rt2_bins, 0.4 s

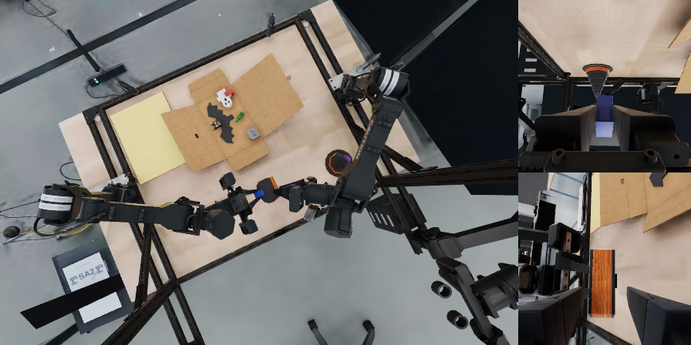R -219 -54 199, 47 76 -44, 1 -51 -86, 42. L -204 16 166, -1 -86 -51, 100 0 -1, 18. Camera -201 4 871, 8 -3 -100, -43 -90 -1

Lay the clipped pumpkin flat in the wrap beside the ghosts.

0 126 124 131 128 128 128 120 128 128 128 128 128 128 255
